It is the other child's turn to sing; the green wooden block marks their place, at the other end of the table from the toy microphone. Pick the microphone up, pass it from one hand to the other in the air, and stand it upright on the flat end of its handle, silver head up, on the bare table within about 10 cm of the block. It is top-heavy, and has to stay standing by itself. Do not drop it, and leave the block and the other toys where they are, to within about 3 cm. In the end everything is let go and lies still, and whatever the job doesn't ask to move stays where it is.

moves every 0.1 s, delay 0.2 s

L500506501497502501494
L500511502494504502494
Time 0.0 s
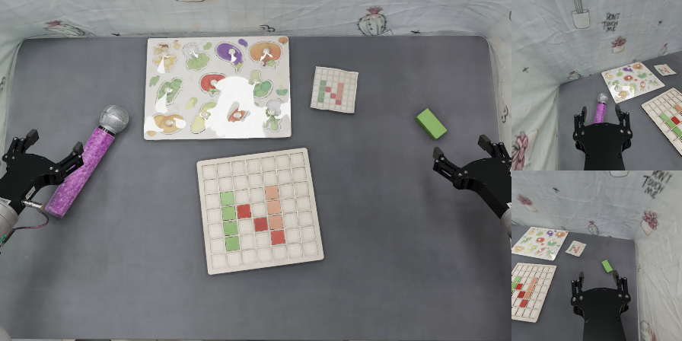C579 R575675290476558578596504527071e570667168 L417673292522556580597499474070e427668173

L499519501490506504500
L499526500487508506500
L497531496484509507500
L496532493483510507500
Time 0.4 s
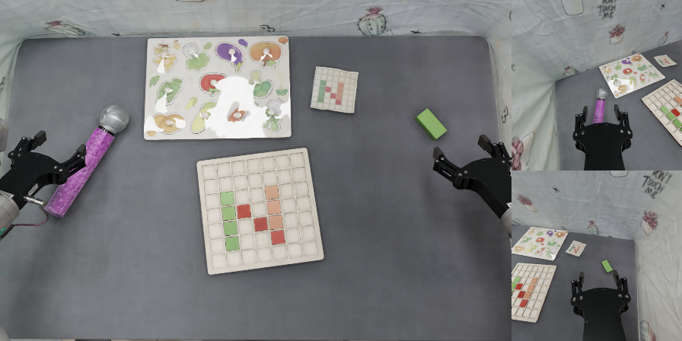C579 R575675290476558578596504527071e570667168 L417680292525567570594500467065e419665176

L494529493485509507500
L492526494487508506500e464479511
L493520496490506504500e469480509
L491515497492504504500
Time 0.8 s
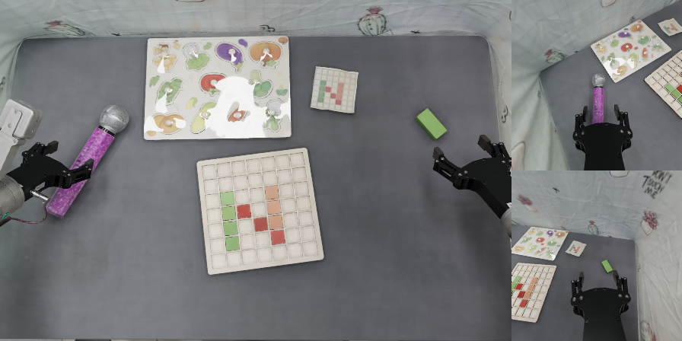C579 R575675290476558578596504527071e570667168 L416691289526581553590500456065e408660180

L497508499496503502500
L499502500
hold
hold
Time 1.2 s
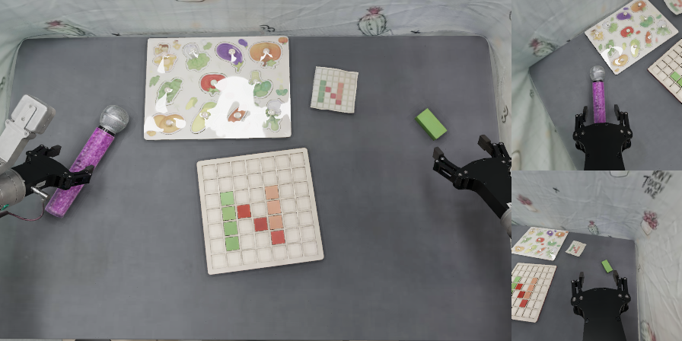C579 R575675290476558578596504527071e570667168 L414696288525586544587500451065e400655183

hold
L500506503
L500512505
L503518507
L504521509
L505522510e506502508
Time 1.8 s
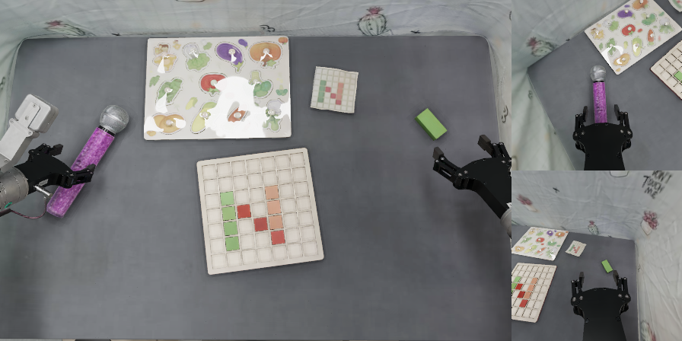C579 R575675290476558578596504527071e570667168 L414700290524586544587501451065e402656185

L505522511e505502509
L505518508
L506515507
L504511506499499500460
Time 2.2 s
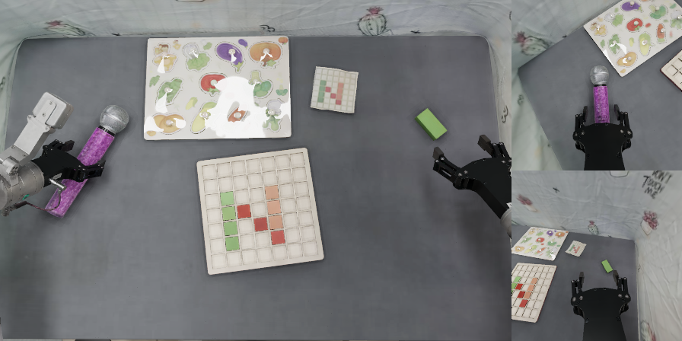C579 R575675290476558578596504527071e570667168 L415709294525586544587500451065e404657187

L503508504499499500460
L502503502500500500460
L501502501500500500463
L501502500500500500463
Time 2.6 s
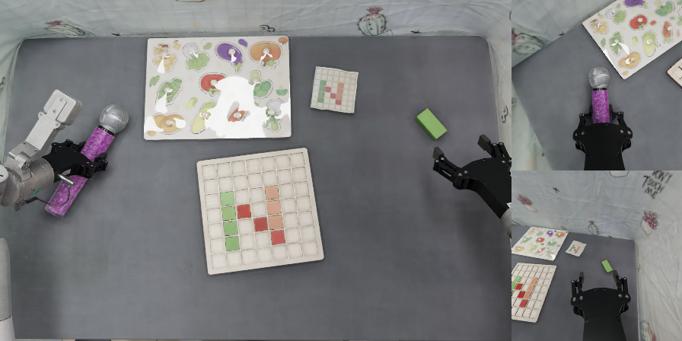C579 R575675290476558578596504527071e570667168 L416712296524587544587500451038e406658189

L501502500500500500463
L501502499
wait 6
R493501500500499501500 L502491500
R485502501500498502500 L503481500
R472504501500497504500 L510466503504509496490
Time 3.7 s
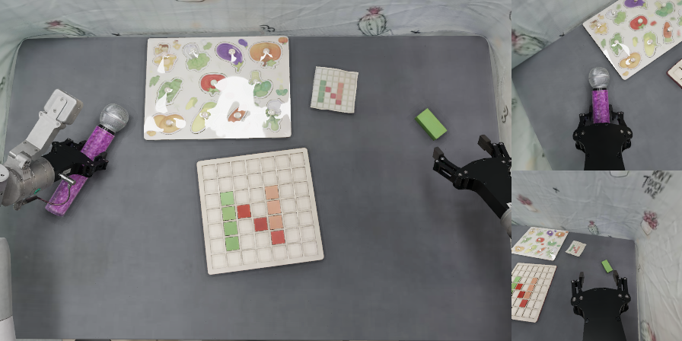C579 R575675290476558577596504527071e569667168 L417711296524587543587500452038e405657189

R464505502500496505500 L516457506507517492490
R456506503501494507500 L524455509509520489490
R454506503501493508500 L533457511509520488490e483483514
R453507503500493509500 L543462512509518487490e490487516
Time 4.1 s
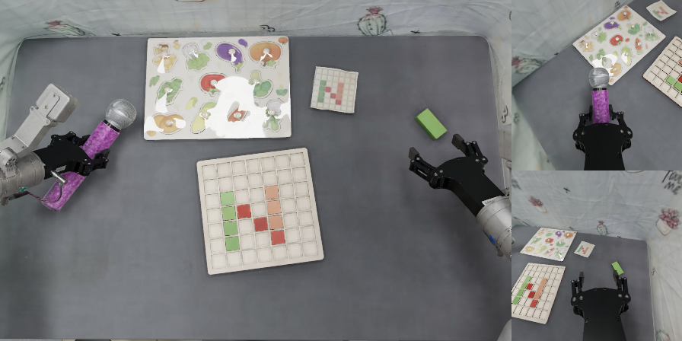C579 R561677291467556576594510533071e564668169 L425696297543580542575494434038e402654192

R453506503500492510500 L545466512509516487490
R453506503500491511500 L553471513509513486490
R454506503501491511500 L556474514509510486490
R454506504501490512500e500500507 L558477514509507486490e513504512
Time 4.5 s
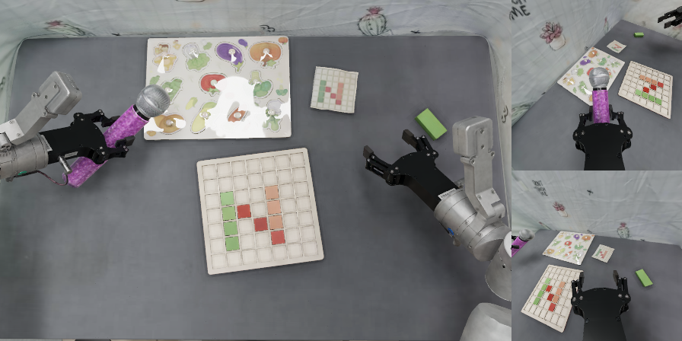C579 R543680292452550572587522543071e559669170 L445683301567564538556490418038e401652197

R453506504500489514500e505500510 L559479514509504486490e514505509
R457508504500488513500 L557485513509501489490
R456506505500487514500 L561485513510499488490
R459505506500487516500 L563486512512495488490
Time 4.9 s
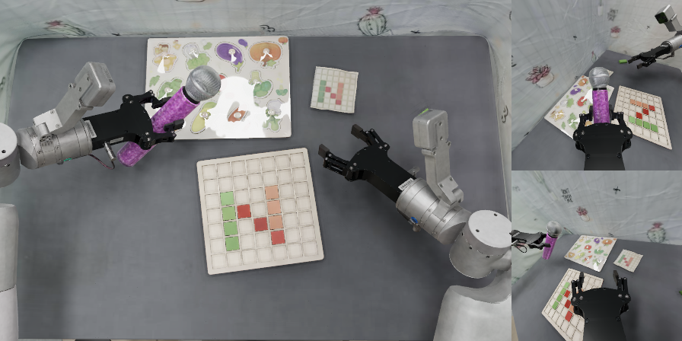C579 R524682294432537563574537557071e558669175 L468675306580544541550491414038e410656200

R461503506501487517500e507497527 L562487512513492488490
R469503506501488514500e512496528 L555491509512490490490
R478505506500489511500 L548493508512489492490
R486502506500492509500 L535495504509491494490
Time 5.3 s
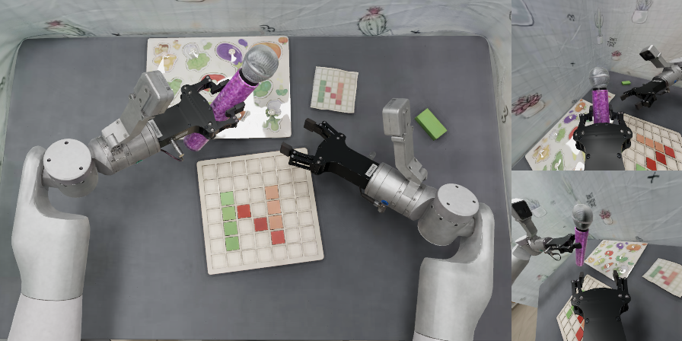C579 R508684296415519549551551569071e558668184 L492670311579523556558497419038e425663197

R490500505500494506500 L523497502506493496490
R495499503500497503500e510496510 L510498501504497498490
R499499502e510498504 L505497499e497500500
R501502500 Le495499501
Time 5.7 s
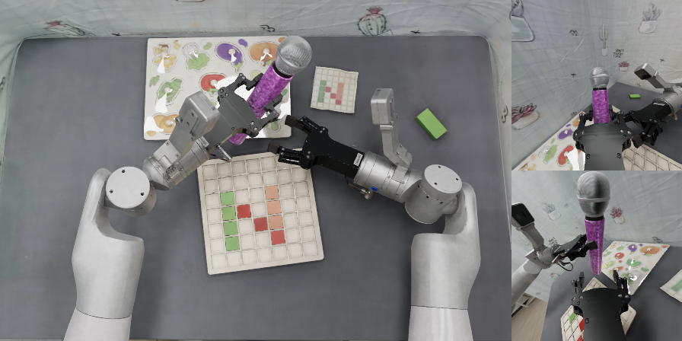C579 R503684298409509542539556573071e560667191 L503670312574512566566501425038e435667192

L499499501
L499498501
L499498501
L499498501
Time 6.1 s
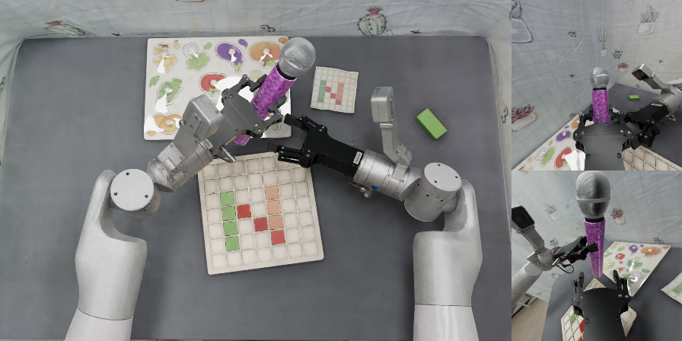C579 R503684298409509541539555573071e562666192 L503670312574512566566501425038e435667192

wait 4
R493501503
R485501505
R476500508501500500500
R472500510e495497512
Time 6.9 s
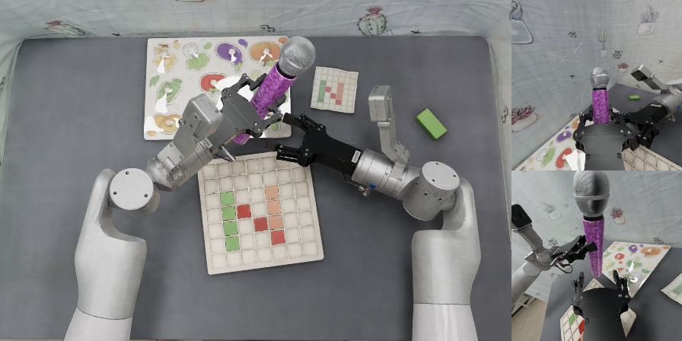C579 R501685299410510542540555573071e561666193 L503669312574512566566501425038e435667192

R474500509e498496512
R480502507
R486500506500500500460
R489499504500500500460
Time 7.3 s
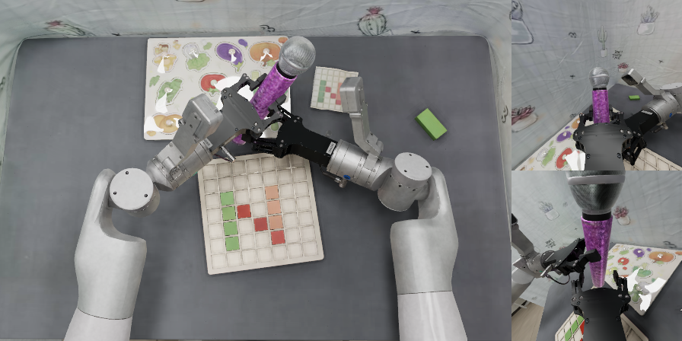C579 R492686303410510542540554574071e559665197 L503669312574512566566501425038e435667192

R494500502500500500460
R497500500500499501460e504499502
R499500500500500501464e504499502
R500500500500500500464 L502500499
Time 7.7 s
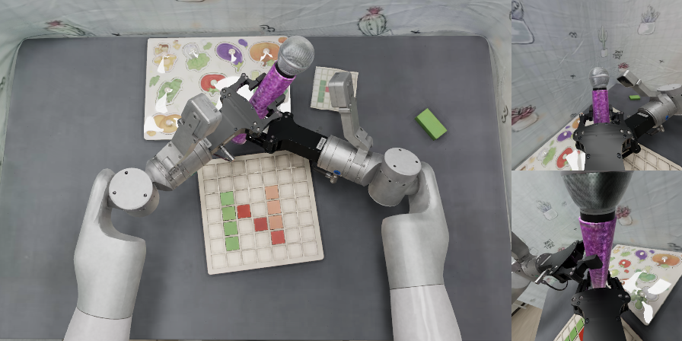C579 R489685304410510542540554574037e558665198 L502669313574512566566502425038e435667192

R500500500500500500464 L502500499
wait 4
L501500499500500500514
L501500499500500500514
L501500499500500500512
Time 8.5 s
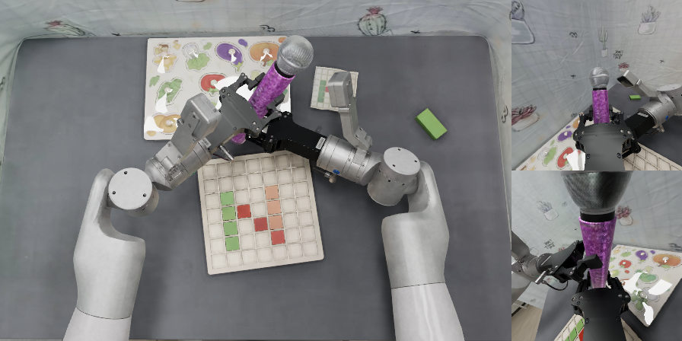C579 R489685305410510541540554574037e558665199 L502669313574512566566502425038e435667192

L498501501
L497501501
L498501501
L498500501
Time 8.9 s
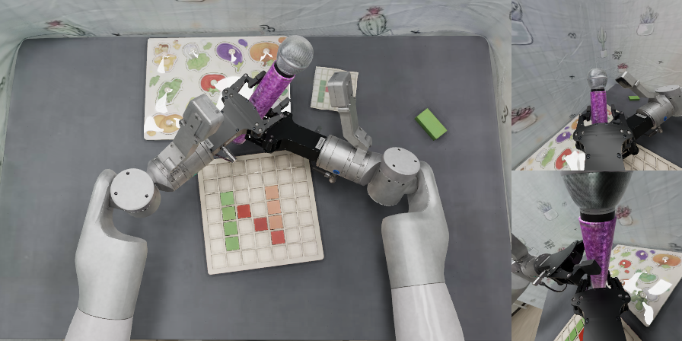C579 R488685305410510542540554574037e558665199 L503669312575512566566501425050e434667192

L491498493500500501521
L484495485500500500521
R510499501501501499490 L489487481500499500514
R520497502501502498490 L498480482
R538496505502507495490 L507480490e494500495
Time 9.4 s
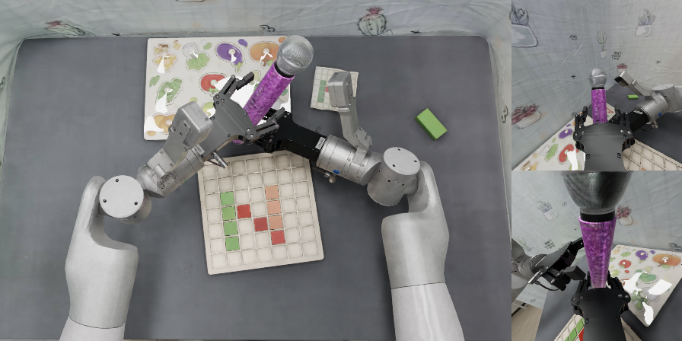C579 R489685305410510542540554574037e559665198 L500667308574512566566502425068e433667189

R549495506503511492490e526503479 L509486498e495499503
R558496506504513489490e527503474 L508493499
R562498505504514487490 L504496499
R563499506504516487490
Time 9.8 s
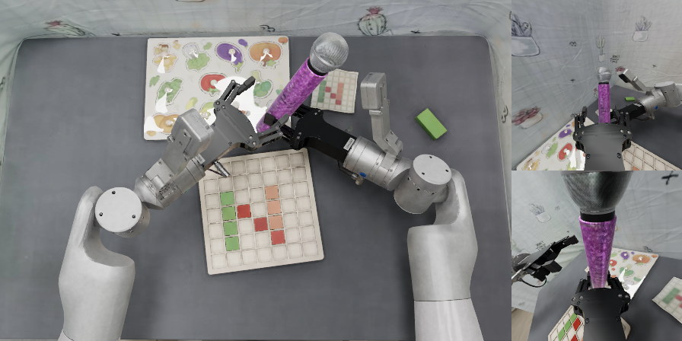C579 R504683307416516552552548571037e566665192 L501661305574512566567502426070e431667186

R563501505504516487490
R563504505505517486490
R563506505505518486490 Le494498503
R560512504505518486490 Le493498503
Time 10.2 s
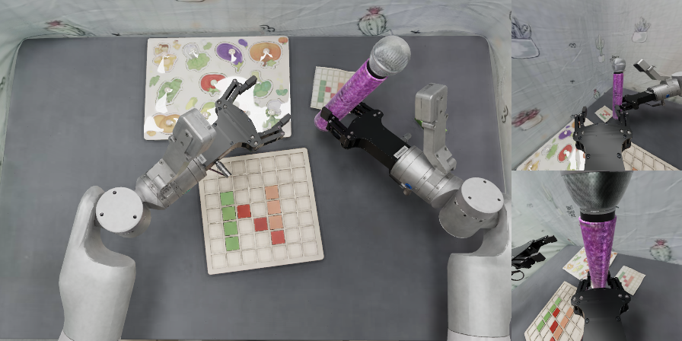C579 R530682309434526571575531558037e572666182 L502660305574512566567502425070e431667187

R559518505505519485490
R547526503504517486490
R535530502504515488490
R520529500502509494490e487503493
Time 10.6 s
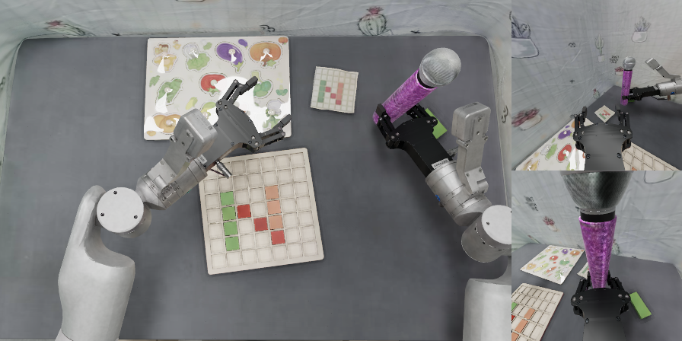C579 R557689311466532588594506534037e573666173 L502661305574512566567502425070e429667187

R508525498500503498490
R504513500
R503504500
R501499501
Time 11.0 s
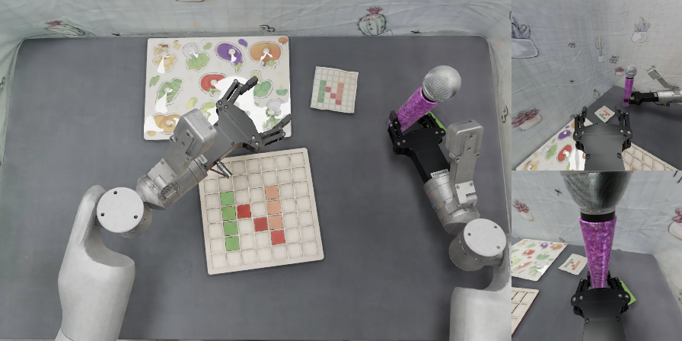C579 R562699311475533591596500527037e570667171 L502660305574512566567502425070e429667187

R501499501
R501499501
R501498501
R501499501
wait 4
R500502500
R500503500
R500504500
R500504500
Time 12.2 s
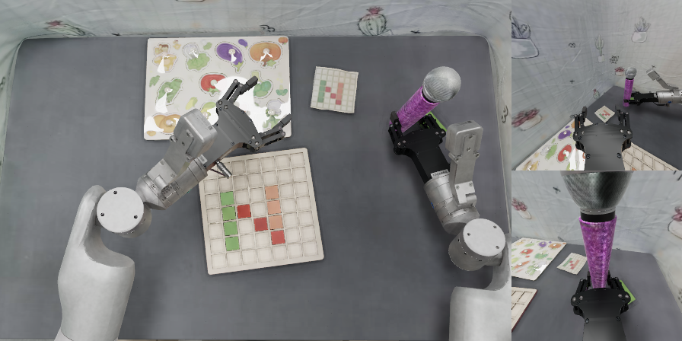C579 R562699311475533591596500526037e570667171 L502660305574512566567502425070e429667187

R499505500
R499505500
R499505500
R498505500
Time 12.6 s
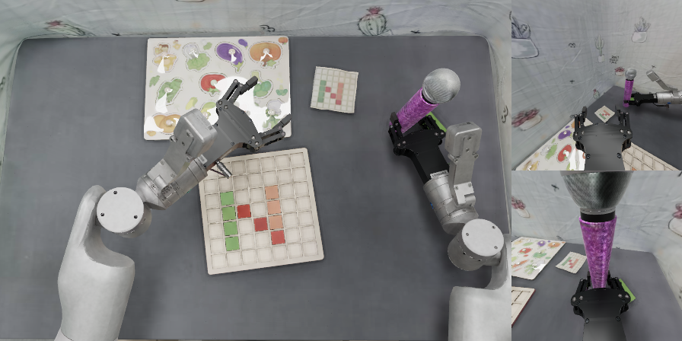C579 R563701311475533591597500526037e570667171 L502660305574512566567502425070e429667187

R498505499
R498505499
R498505500
R498505500
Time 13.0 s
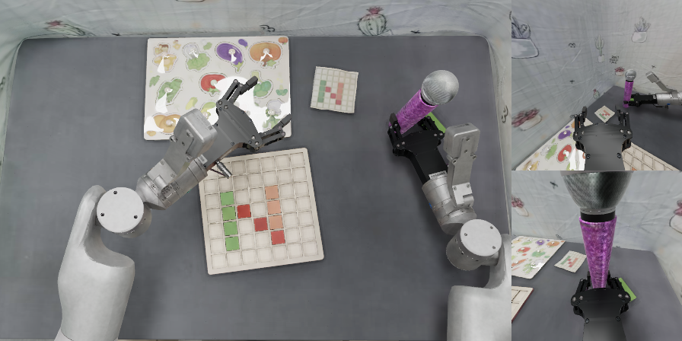C579 R563702311476532591597500526037e570667172 L502660305574512566567502425070e429667187

R498505499
R498507499
R500500500500500500490
R500500500
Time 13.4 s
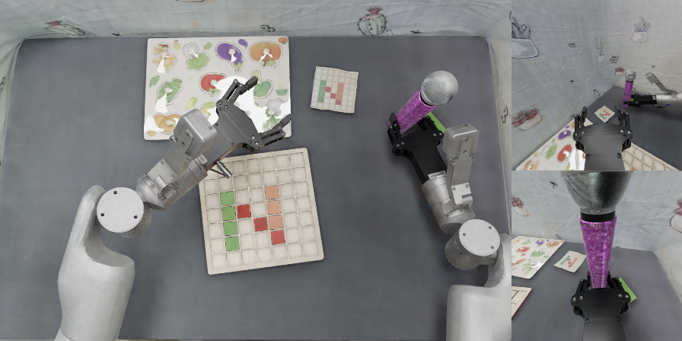C579 R563702312475531592597499526037e569667172 L502660305574512566567502425070e429667187

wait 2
R499502499
R499502499500500500518
R500501499500500500518
R499501499500500500516
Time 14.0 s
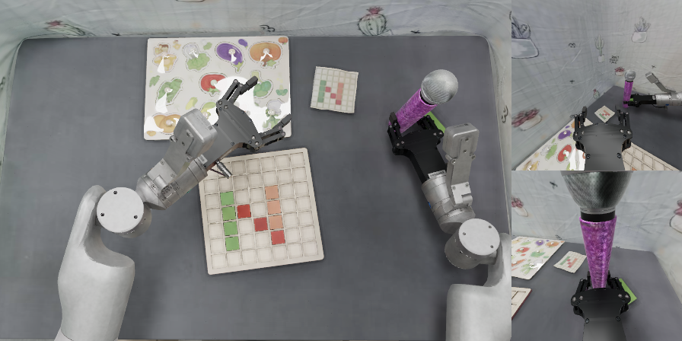C579 R563702312476531592597499526037e569667172 L502660305574512566567502425070e429667187

R500501499
hold
hold
hold
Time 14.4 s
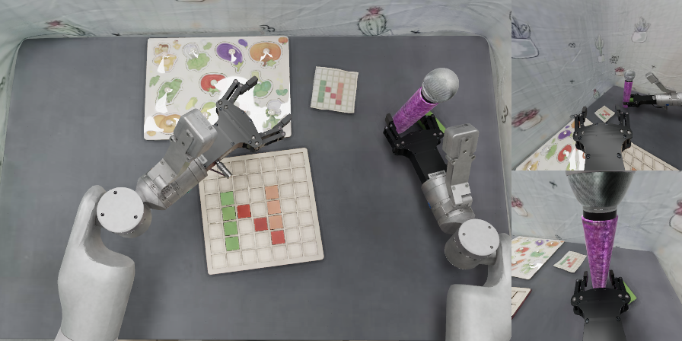C579 R563703312476531592597499526053e569667172 L502660305574512566567502425070e429667187

R501499494500500500517
R503497489500500500517
R507494480500500500511
R508491475
R508489473
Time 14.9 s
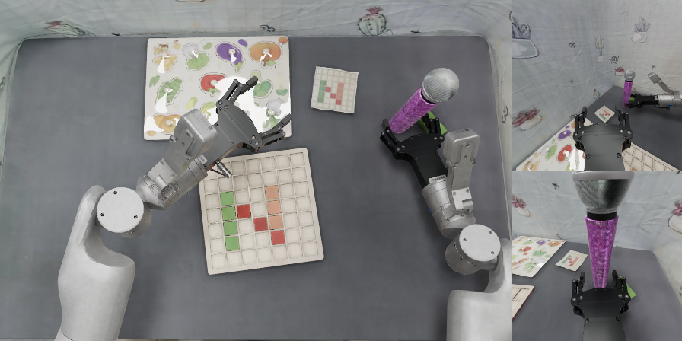C579 R563701309475531592597499526068e570667169 L502660305574512566567502425070e429667187

R506486474
R505484478
R503484482
R502486488
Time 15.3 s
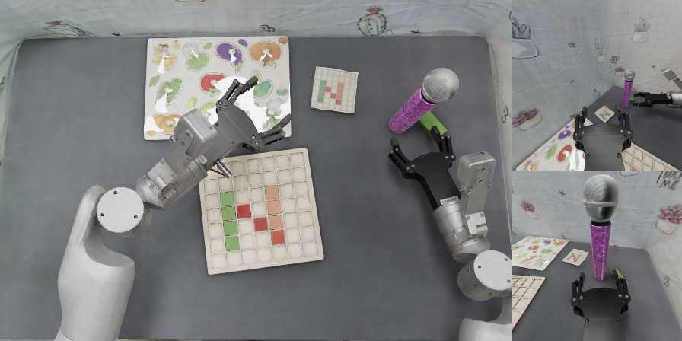C579 R565695298475531592597499526069e571665158 L502660305574512566567502425070e429667187

R501489492
R501494496
R501498499
hold
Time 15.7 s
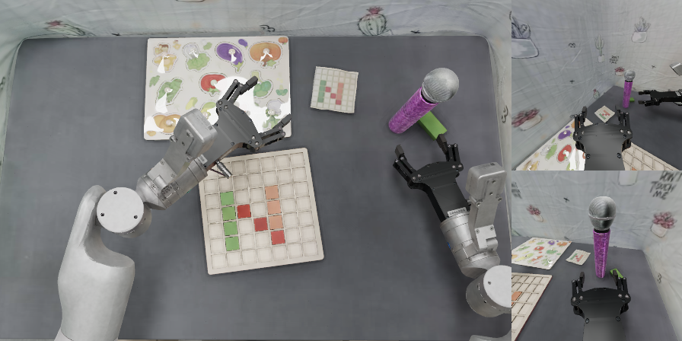C579 R565690294475531592597499526069e571664154 L502660305574512566567502425070e429667187

hold
hold
hold
hold
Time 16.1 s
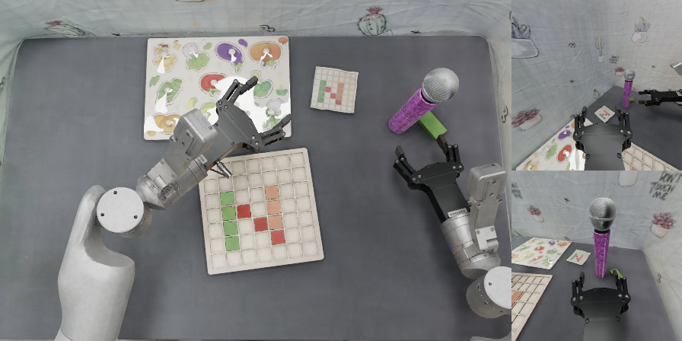C579 R565690294476531592597499526069e571664154 L502660305574512566567502425070e429667187

hold
hold
hold
hold
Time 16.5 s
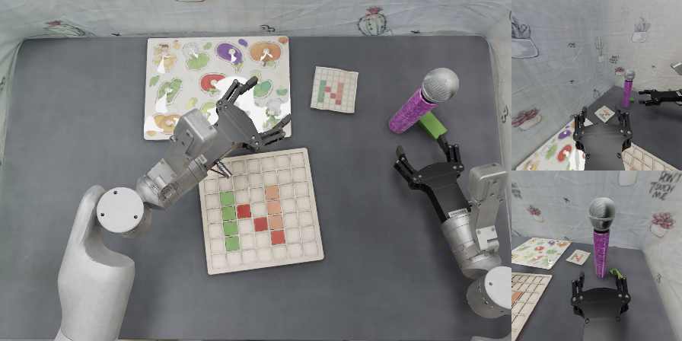C579 R565690294476531592597499526069e571664154 L502660305574512566567502425070e429667187

hold
hold
hold
hold
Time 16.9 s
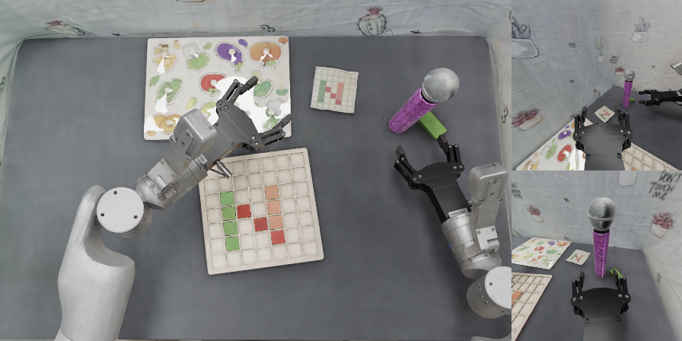C579 R565690294476531592597499526069e571664154 L502660305574512566567502425070e429667187

done
